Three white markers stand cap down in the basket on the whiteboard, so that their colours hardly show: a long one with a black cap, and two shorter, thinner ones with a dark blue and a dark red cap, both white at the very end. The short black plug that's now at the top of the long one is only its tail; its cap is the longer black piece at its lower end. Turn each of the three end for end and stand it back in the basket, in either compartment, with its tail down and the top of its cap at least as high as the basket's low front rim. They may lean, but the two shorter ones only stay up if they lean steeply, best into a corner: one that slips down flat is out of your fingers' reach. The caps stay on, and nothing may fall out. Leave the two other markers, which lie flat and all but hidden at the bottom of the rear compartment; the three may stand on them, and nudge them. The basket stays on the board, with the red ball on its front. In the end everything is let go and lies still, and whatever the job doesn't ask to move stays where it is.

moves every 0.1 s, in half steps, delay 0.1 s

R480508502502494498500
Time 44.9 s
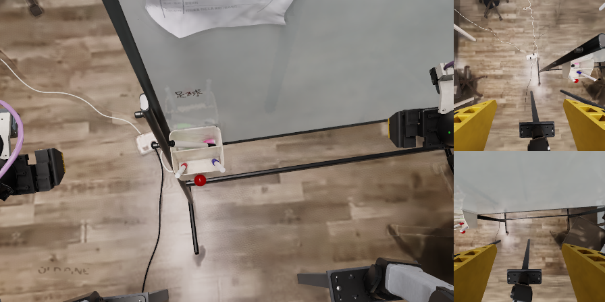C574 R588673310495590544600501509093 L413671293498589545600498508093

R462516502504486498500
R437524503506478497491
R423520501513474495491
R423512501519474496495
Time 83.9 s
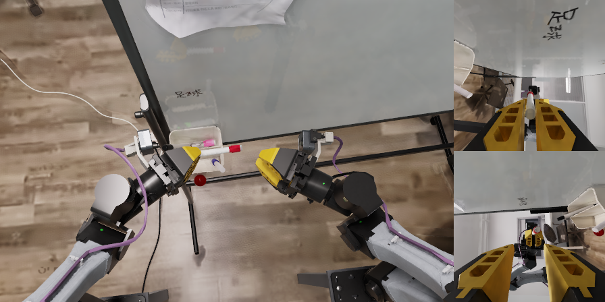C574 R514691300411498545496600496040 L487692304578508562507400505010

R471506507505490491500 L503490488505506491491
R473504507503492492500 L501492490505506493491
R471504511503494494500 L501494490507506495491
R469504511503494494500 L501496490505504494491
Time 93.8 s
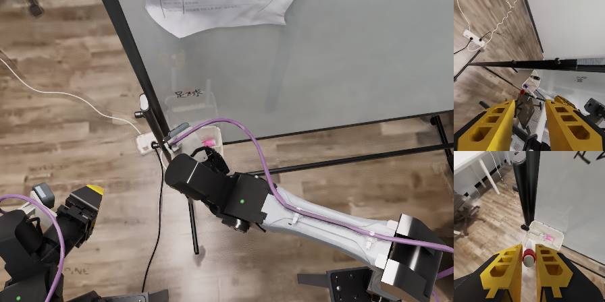C574 R477703305460567563582494558014 L435704285536553577536416541040

R507556509518502452490
R509574507512504461490
R511586507507504473490
R507588509504504480490
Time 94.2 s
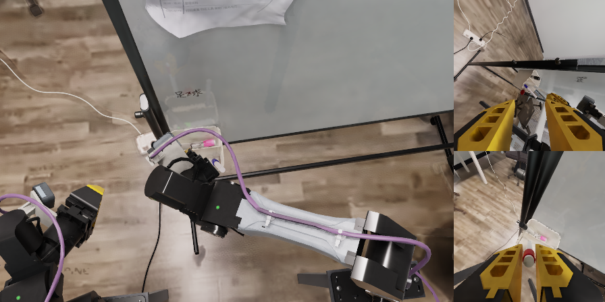C574 R475711305470568567579477557014 L435704285536553577536416541040

R501592508504504486490
R493590509503502488490
R495570507503502490490
R495558507503502492490
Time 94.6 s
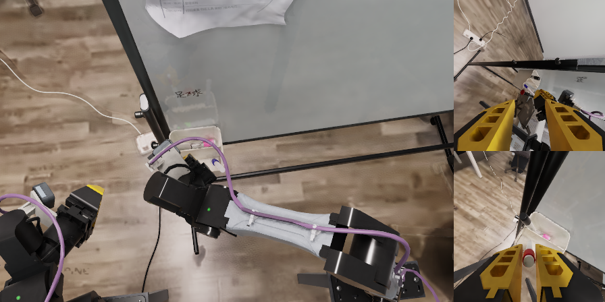C574 R473723306473569568578475557014 L435704285536553577536416541040

R495550509503502492490
R497548510503502492490
R499552508501502490490
R503546506501502490490
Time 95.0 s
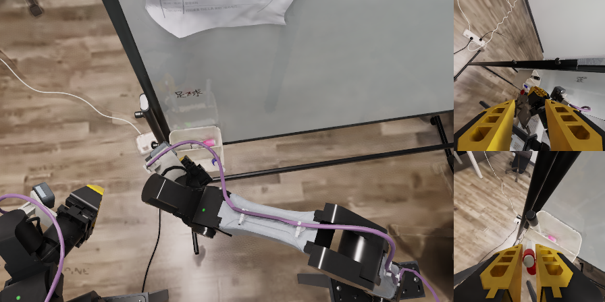C574 R471727306472568568578475557014 L435704285536553577536416541040

R503540506501504490490
R506538505501504490490
R506538505501502490490
R503536506501502490490
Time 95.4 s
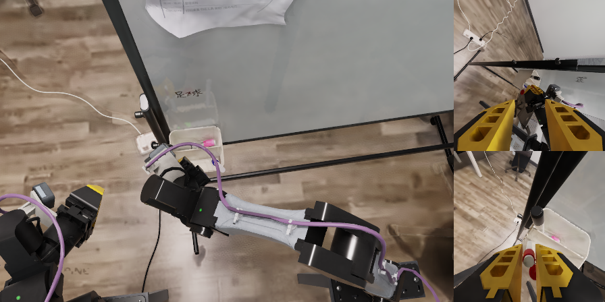C574 R470731307472568568578475557014 L435704285536553577535416541040

R504532504501502492490
R506528505501502490490
R507524505501502490490
R510520503501502490490
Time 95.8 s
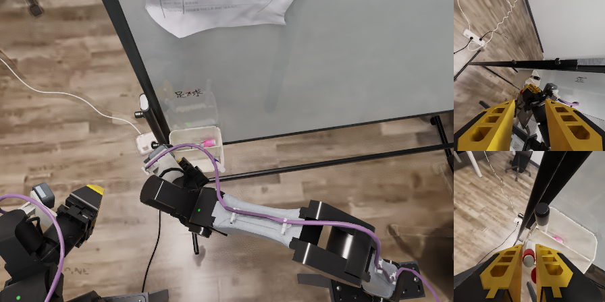C574 R470733307472568568578475557014 L435704285536553577535416541040

R510520503501502490490
R510520503501504490490
R512520503501504490490
R510518503501502490490
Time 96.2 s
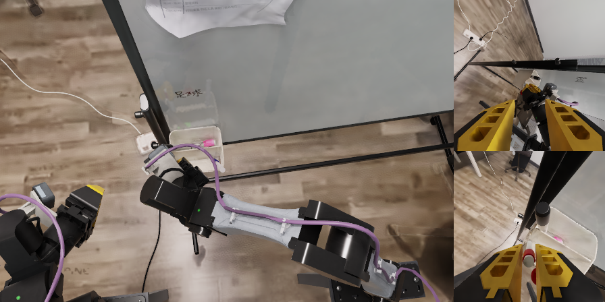C574 R470734307473568569578474556014 L435704285536553577535416541040

R508508501501502494490
R504500500
R504498500
hold
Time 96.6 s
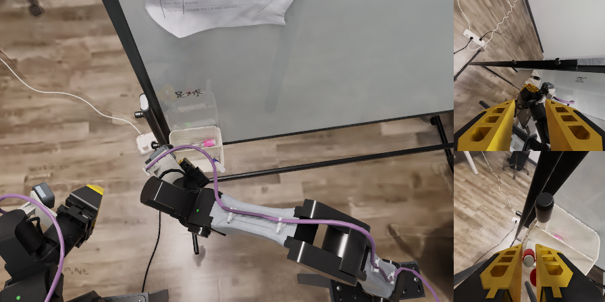C574 R471735308475568569578472556014 L435704285536553577535416541040

hold
hold
hold
hold
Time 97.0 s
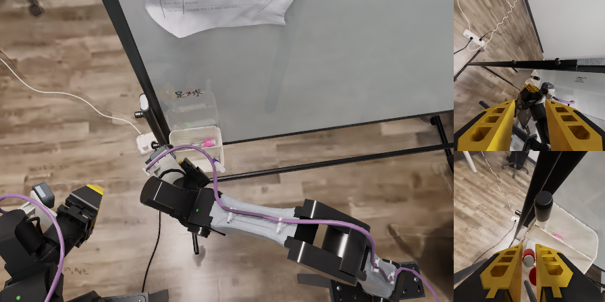C574 R471735308476568569578471556014 L435704285536553577535416541040

hold
R498498500500500500527
R498498500500500500527
R498500500500500500522
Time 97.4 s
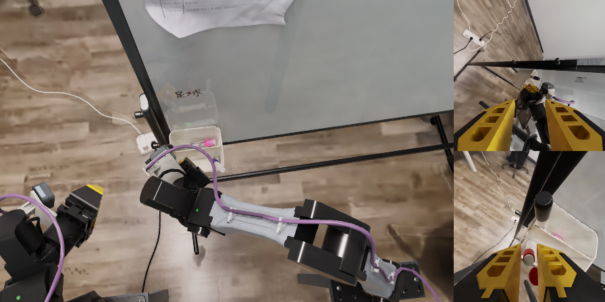C574 R471735308476568569578472556039 L435704285536553577535416541040

hold
R502504498
R502504498
R505486489
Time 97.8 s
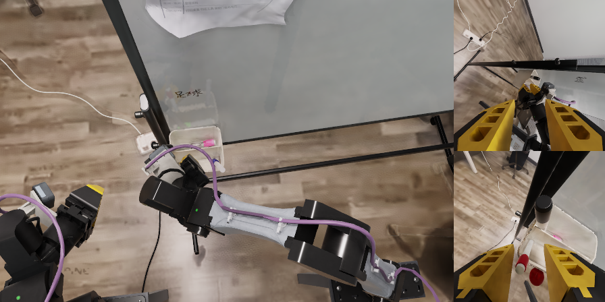C574 R470734308475568569578472556040 L435704285536553577535416541040

R511468477
R523436458500500502500
R537400444501500506500
R562398451504502521500
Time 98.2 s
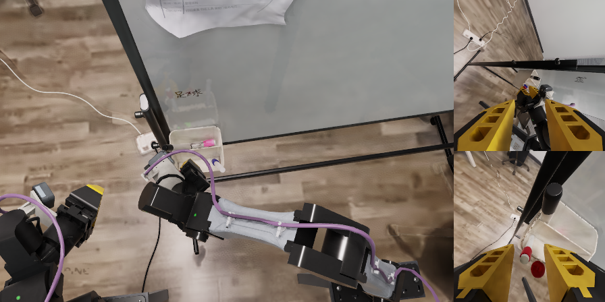C574 R472733302477570568575469558040 L435704285536553577535416541040

R585418463507506529500
R597456479506506533500
R588476488508506539500
R551474498508506537500
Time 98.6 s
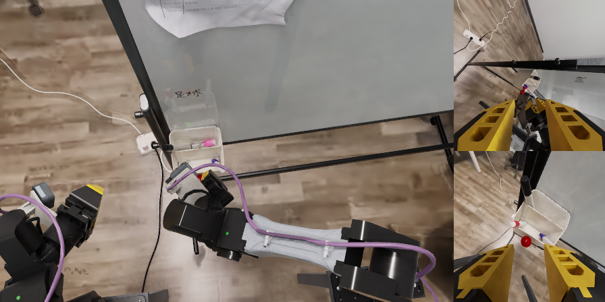C574 R488728294473567569576471558040 L435704285536553577535416541040

R540462505509504543500
R531456512509504547500
R541464509509504545500
R526472519507502541500
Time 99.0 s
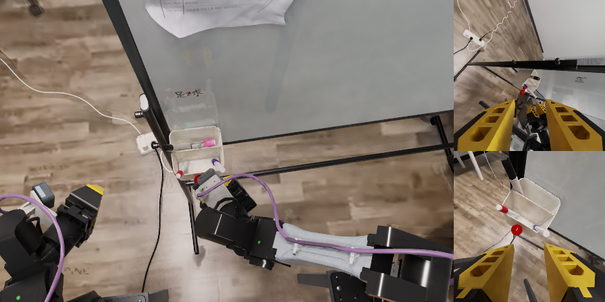C574 R497729294468562571580478556040 L435704285536553577535416541040

R507476523506500539500
R499480526506498535500
R498480522505496531500
R494480515505494527500
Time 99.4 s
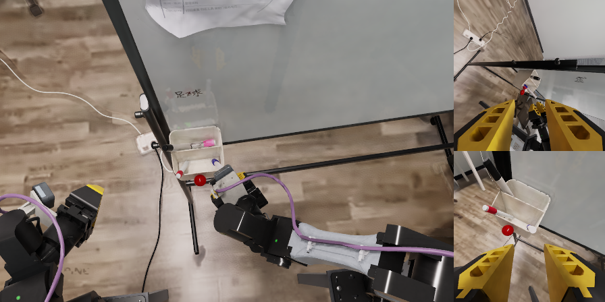C574 R500730297464557574583484553040 L435704285536553577535416541040

R490482513503494523500
R486486513502494518500
R486490515502494514500
R486498515501494512500
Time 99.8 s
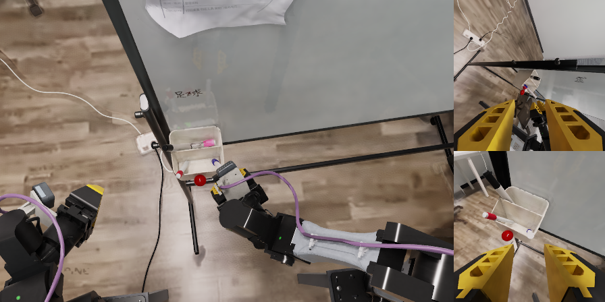C574 R499728299460554574584488553040 L435704285536553577535416541040

R489500511501494510500
R489496507501494510500
R489490505501494510500
R490488503501496510500
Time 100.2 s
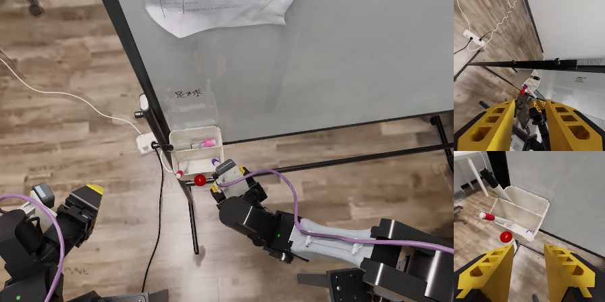C574 R499730300460554574584488553040 L435704285536553577535416541040

R492490503499496510500
R492490503499496510500
R494490503501496510500
R496492502501498508500
